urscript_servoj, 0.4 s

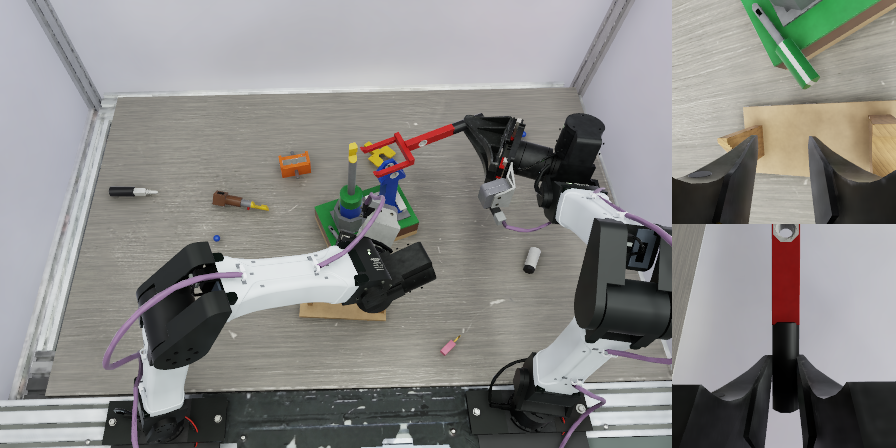R joints -10 94 52 30 -75 -105, 432 -225 240, 42 91 -5, -3 7 100, 18. L joints -69 110 81 -50 -46 -46, 233 -1 94, 72 14 -68, -15 -93 -34, 36. Camera -182 16 959, 51 -1 -86, -3 -100 -1
servoj([-0.1770, 1.6436, 0.9065, 0.5272, -1.3075, -1.8320]) # right
rq_move(203) # right
servoj([-1.2012, 1.9157, 1.4204, -0.8773, -0.8085, -0.8094]) # left
rq_move(150) # left

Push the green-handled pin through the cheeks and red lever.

rq_move(242) # right
servoj([-1.2110, 1.8174, 1.2967, -0.7279, -0.9160, -1.1675]) # left
